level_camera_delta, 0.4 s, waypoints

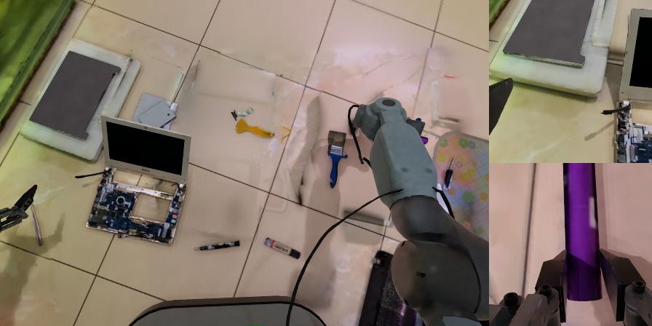R 522 766 254, 53 82 20, -22 36 -91, 25. L -465 557 46, 9 58 81, 99 0 -11, 101. Camera 793, 7 98 17, 100 -7 0

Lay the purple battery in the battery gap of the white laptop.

R456427495498480498475 L500500500500500500500
